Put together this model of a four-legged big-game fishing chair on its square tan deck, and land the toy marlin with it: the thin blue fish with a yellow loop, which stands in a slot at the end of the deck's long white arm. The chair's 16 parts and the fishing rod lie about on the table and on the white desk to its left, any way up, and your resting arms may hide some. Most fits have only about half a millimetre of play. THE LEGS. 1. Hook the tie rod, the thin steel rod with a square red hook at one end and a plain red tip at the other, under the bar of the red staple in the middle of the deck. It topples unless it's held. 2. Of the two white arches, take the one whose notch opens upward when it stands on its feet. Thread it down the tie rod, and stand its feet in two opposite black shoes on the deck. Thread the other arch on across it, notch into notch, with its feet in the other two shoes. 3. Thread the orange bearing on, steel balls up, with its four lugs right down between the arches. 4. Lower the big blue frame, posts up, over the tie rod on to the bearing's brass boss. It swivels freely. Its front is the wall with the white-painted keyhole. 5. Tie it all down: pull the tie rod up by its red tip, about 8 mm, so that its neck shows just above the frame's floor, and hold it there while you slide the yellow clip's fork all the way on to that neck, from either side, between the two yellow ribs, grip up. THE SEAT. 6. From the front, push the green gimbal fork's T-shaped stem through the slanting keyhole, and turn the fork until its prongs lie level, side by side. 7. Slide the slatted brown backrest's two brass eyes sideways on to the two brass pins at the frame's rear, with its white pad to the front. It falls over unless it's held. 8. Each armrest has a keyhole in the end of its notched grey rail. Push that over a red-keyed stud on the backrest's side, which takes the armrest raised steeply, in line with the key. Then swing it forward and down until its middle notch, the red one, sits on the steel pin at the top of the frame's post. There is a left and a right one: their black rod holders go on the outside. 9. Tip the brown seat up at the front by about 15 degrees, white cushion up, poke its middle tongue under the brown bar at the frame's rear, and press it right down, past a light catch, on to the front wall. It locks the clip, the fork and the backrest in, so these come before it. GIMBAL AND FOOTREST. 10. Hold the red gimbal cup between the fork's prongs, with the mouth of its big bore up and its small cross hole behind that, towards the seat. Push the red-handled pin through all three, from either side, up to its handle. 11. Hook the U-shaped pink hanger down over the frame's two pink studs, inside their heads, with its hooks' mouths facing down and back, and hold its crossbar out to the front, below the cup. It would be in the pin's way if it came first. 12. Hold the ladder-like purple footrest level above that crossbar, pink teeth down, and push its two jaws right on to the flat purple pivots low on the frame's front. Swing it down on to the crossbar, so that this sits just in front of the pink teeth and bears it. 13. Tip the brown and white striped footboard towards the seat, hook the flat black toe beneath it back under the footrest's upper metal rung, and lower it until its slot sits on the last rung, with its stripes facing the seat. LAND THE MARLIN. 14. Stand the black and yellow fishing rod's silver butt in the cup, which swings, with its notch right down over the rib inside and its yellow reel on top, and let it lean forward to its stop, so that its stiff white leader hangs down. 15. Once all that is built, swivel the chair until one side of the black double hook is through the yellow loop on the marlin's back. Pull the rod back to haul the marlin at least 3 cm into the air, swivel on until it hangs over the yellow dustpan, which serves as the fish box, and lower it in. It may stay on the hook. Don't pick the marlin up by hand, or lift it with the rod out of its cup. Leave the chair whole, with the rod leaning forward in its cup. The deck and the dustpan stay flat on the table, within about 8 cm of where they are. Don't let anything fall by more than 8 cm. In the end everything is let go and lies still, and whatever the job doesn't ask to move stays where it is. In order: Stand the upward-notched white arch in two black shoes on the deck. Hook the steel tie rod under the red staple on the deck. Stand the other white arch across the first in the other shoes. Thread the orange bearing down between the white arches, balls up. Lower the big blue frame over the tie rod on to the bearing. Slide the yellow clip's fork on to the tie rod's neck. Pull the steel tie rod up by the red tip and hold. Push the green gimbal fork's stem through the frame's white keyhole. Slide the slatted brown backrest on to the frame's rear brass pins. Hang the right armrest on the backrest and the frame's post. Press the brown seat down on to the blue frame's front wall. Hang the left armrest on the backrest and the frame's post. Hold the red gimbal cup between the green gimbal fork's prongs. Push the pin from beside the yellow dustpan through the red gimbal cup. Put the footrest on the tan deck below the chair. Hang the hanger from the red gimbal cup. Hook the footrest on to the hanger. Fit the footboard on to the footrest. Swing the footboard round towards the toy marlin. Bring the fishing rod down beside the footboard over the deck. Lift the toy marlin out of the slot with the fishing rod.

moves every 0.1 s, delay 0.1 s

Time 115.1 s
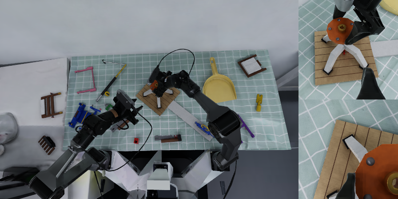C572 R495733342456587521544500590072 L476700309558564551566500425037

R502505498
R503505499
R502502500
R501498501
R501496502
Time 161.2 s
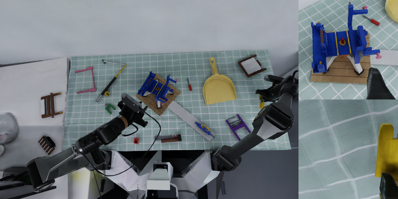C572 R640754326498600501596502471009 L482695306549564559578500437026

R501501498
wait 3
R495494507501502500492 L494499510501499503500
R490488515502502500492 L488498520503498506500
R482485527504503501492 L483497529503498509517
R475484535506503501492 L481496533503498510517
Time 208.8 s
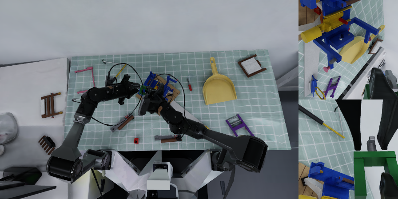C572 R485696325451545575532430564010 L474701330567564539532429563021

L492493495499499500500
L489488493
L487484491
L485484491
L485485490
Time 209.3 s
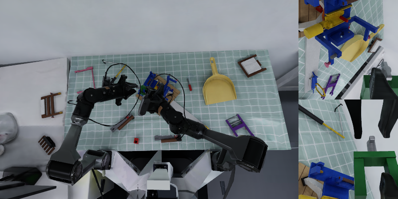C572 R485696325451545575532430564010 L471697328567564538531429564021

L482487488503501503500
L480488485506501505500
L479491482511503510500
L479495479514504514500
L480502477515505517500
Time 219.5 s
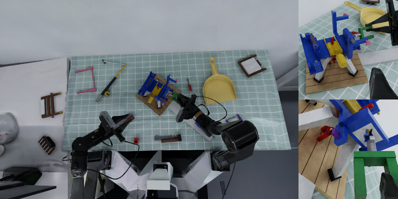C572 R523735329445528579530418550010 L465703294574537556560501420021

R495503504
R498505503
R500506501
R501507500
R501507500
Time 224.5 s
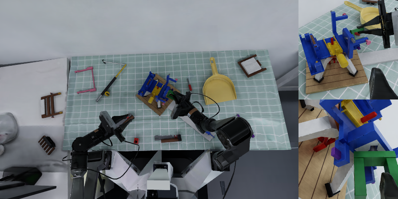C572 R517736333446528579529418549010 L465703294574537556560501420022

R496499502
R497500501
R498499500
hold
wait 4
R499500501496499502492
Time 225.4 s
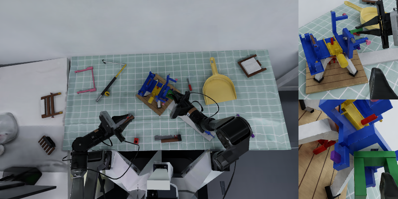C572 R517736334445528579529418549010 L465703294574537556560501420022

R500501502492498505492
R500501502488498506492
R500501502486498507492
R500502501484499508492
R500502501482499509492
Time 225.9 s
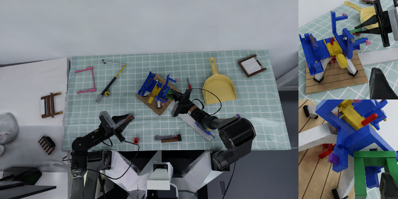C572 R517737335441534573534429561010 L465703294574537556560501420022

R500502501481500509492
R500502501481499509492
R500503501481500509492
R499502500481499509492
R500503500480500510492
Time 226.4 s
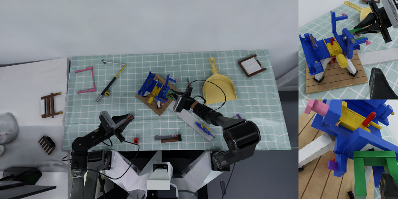C572 R517738335436542564542449575010 L465703294574537556560501420022

R501503500479500510492
R500503500479500510492
R499504499479499511492
R499504499481499510492
R499503499483500509492
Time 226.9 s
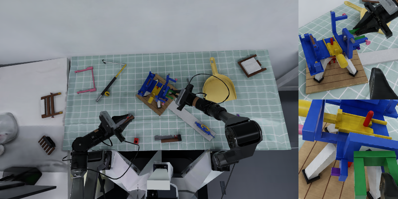C572 R517739335428549550547481586010 L465703294574537556560501420022

R499503498485500508492
R499503498485500508492
R499502499489500506492
R499501499494500504492
hold
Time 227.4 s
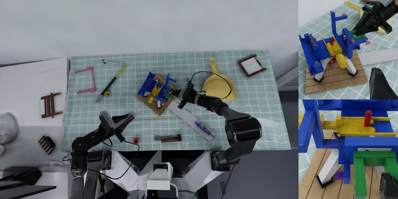C572 R517740335424550542548500588010 L465703294574537556560501420022

hold
hold
hold
R499500499500500501514
R500500499500500500510
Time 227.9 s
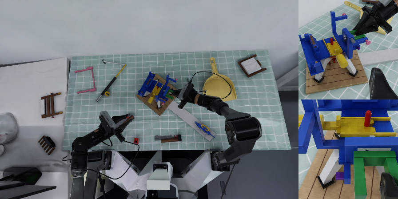C572 R517740335424550541548500588010 L465703294574537556560501420022

R500500500500500500507
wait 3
R505499498
R509496496
R512494493
R513493491
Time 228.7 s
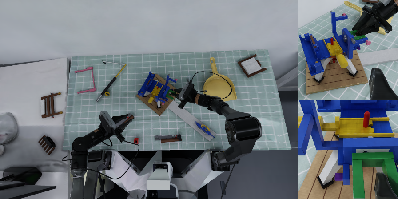C572 R518739335424550542548501588019 L465703294574537556560501420022

R511493491
R510494491
R509494492
R509495492
R509495492
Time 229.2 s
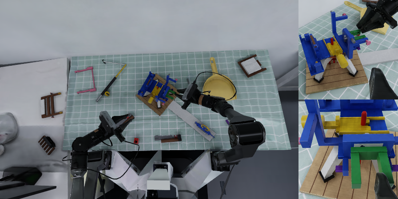C572 R521737333424549542548501588019 L465703294574537556560501420022

R507496493
R505498494
R503499495
R503499495
R503499496
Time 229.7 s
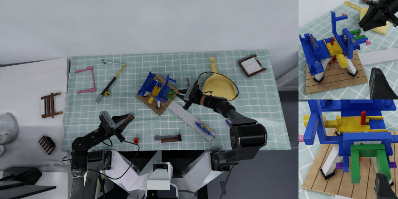C572 R523736333424549542548501588019 L465703294574537556560501420022

R503499496
R502500497
R501500498
hold
hold
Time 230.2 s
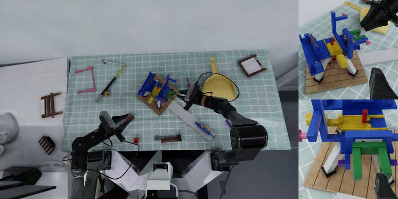C572 R523736332424550541548501588019 L465703294574537556560501420022

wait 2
R505495506503502498500 L500502500497500500500
R511490512506504497500 L500503501493500500500
R518484523510509495500 L500505501490499500500
R522482532512512493500 L500506501487499500500
R518485529511510494500 L501506500490499501500
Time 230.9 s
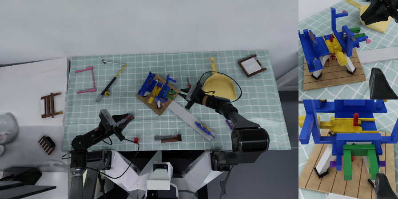C572 R526733334427549547552495585019 L465703295574540554560495420022

R519483532511512494500 L500506502489499501500
R521480535512514493500 L499508503487498501500
R519482531511512494500 L498507504488497501500
R521480531511513494500 L499508504486496502478
R523478531511514493500 L499508506484495503478
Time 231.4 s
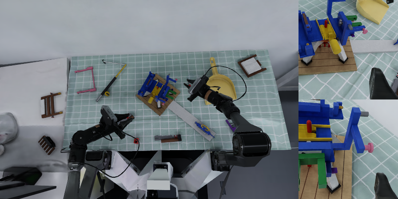C572 R534726346440547565564478574019 L466706295573550546561481423009

R520480527509513494500 L498507507487495503491
R522478527508514493500 L497508509486494504500
R525476527508515493500 L497509510485493504500
R521479523507513494500 L498508509487493503500
R524478521506515494500 L498508511487492504500
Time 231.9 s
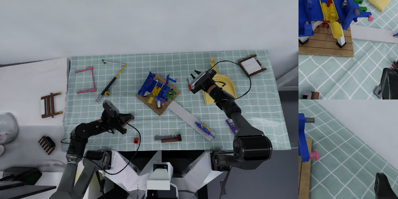C572 R544719355457544579573466559019 L466708297569561539566468432000

R527476521505517493500 L499508514486491505500
R522479517503514494500 L499507512489492505500
R524479513500515495500 L500508515489490505500
R527478510498518495500 L502509518488488506500
R524478502493518497500 L505510525486485507500
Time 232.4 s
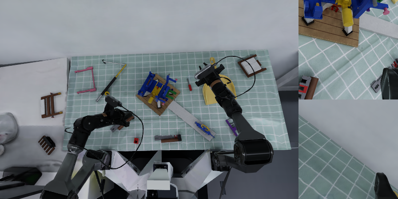C572 R554712361477543587580457542019 L466711301561572532575461446000

R517481494488516498500 L507510529487483508500
R498487483483508503500 L512510532489481508500
R484491476480501506500 L516510534491480507500
R469492472481493508500 L521509534495480505500
R460491471483489510500 L525509534497481504500
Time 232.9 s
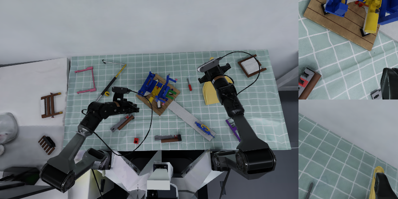C572 R558706357490558581587465536019 L471717312545585528588462474000

R466492478488489507500 L521506527500486503500
R467490479491488507500 L524507525502488501500
R465488478492487508500 L528510524503489500500
R466487479494487507500 L529509523503490499500
R463484477495485508500 L525512521503492499500
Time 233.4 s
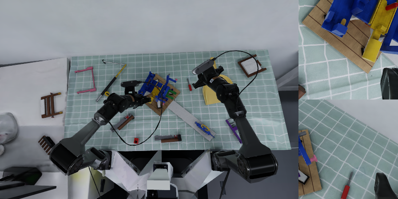C572 R544703347472569567583483553019 L482723323534588532594465495000

R462481476495484508500 L521514518504495499500
R465482478496485507500 L517512514504497499500
R465480477497484508500 L515505508504499499500
R464478474498483508500 L513498503504500498500
R470481478499485507500 L511495502504501498500
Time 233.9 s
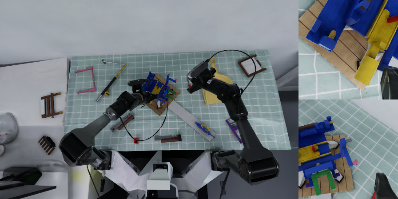C572 R532697339454568557574494568019 L487729326532588535594466500000

R472481480499486507500 L512494501504501499500
R474481481499487506500 L513495500503501499500
R480485485500490505500 L522495498503504499500
R486489490500493503500 L530495497503506499500
R491493494501495502500 L534495499503507499500
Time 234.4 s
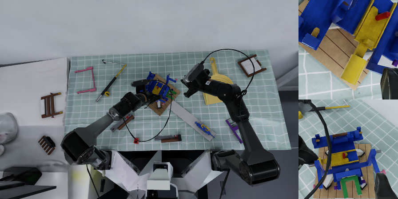C572 R526693334443565550565499576019 L492728326533588535594465499000

R493495496500496501500 L534496502503507500500
R493495496500497501500 L530496504502506500500
R494496496500497501500 L526496506502505500500
R495496497 L519496505502504499500
R497497498 L514496503502503499500
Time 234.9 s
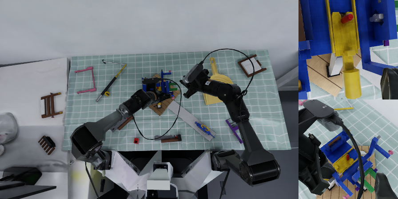C572 R524692333441565549564500577019 L503728328535587533593465493000

R498498499 L510496501502503499500
L508496499502502499500
L502496496502502499500
L497496493
L495491491
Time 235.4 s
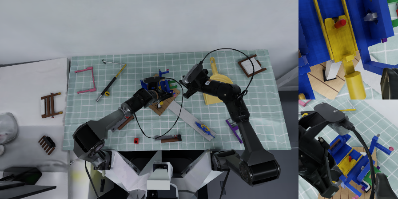C572 R524691332440564548563500578019 L504729328535588533594466492000

L495486491502502499500
L496483493502502499500
L497487493
L497489494
L497488495
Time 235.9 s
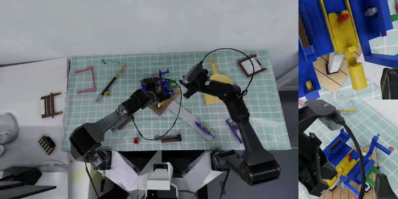C572 R524691332440564548563500578019 L502726326535588533593465491000

L497486495
L497486495
L497486495
L499487496
L500489497
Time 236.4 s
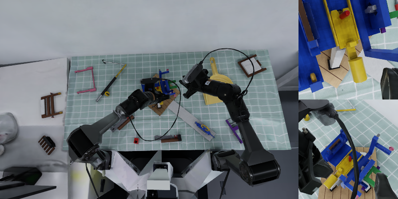C572 R524691332440564548563500578019 L501723325535588532594466491000

L501491498503501499500
L501491499503501498500
L502492499503501498500
L502492499503501498500
L502495499
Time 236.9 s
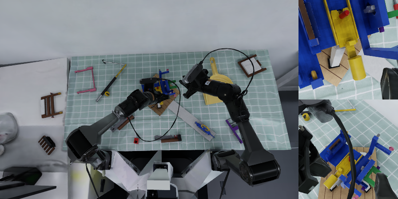C572 R524691332440564548563500578019 L501721324536587533593465491000

L501497500
hold
hold
hold
hold
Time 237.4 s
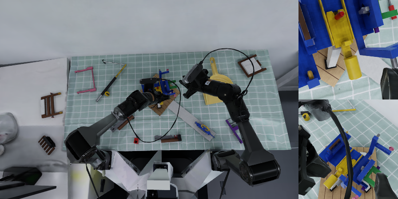C572 R524691332440564548563500578019 L501721324537586534593464490000

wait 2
L490499507499496501500
L480498514498493502500
L470500522498489503532
L463502527497486504532
L463502529497486504522
L462503529497486503500
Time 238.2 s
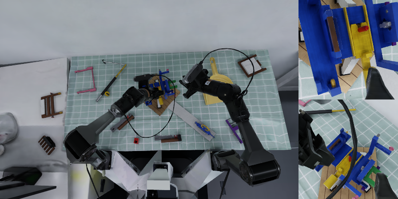C572 R524691332440564548563500578019 L491721332530588537594467502031

L461506528497486503500
L460509527496485503500
L460510525496485503500
L459509524495485503500
L458509523495485503500
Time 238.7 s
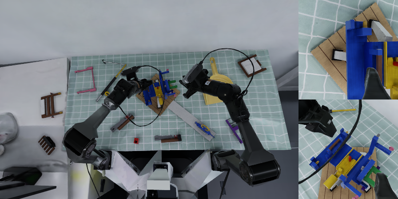C572 R524691332440564548563500578019 L476723342520590539593470521031

L457509521495485503500
L456510519496485503500
L456510518496485503500
L455510516496485503500
L454510514495485502500
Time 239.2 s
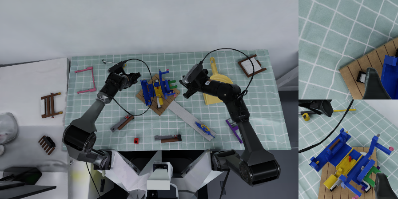C572 R524691332440564548563500578019 L459726350510592539588474540031

L454510514495485502500
L454510512495485502500
L454510510495485502500
L453510508495485502500
L452510506495485501500
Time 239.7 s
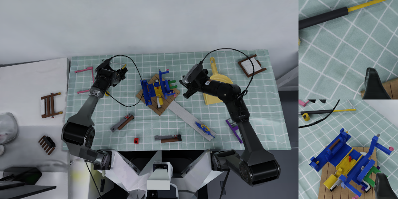C572 R524691332440564548563500578019 L442730355500593536579478557031

L452510505495485501500
L452510504495485501500
L453510501495485501500
L452510499495485501500
L452510498495485501500
